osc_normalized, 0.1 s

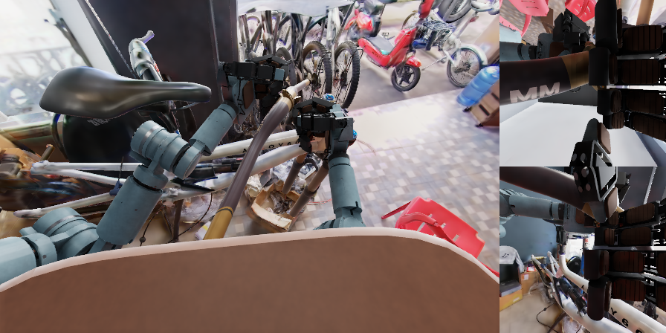R 428 -138 1319, 27 96 -8, -88 28 39, 0, tips -69 -89 87, -67 -94 100, -41 -93 87, -14 -81 61, 5 -92 53. L 467 -126 1403, -45 -87 21, 80 -50 -34, 0, tips -71 85 97, -65 97 97, -38 88 76, -12 81 58, 8 92 52. Base. Head -5 55. Camera 58 -7 1669, 56 -5 -83, -9 -100 0

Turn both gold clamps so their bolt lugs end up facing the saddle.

[0.000, 0.000, 0.000, 0.000, 0.000, 0.000, 1.00, 0.000, 0.000, 0.000, 0.000, 0.000, 0.000, 0.000, 0.000, 0.000, 0.000, 0.000, 0.000, 0.000, 0.000, 0.000, 0.000, 0.000, 0.000, 0.000, 0.000, 0.000, 1.00, 0.000, 0.000, 0.000, 0.000, 0.000, 0.000, 0.000, 0.000, 0.000, 0.000, 0.000, 0.000, 0.000, 0.000, 0.000, 0.000, 0.000, 0.000, 0.000, 0.000]
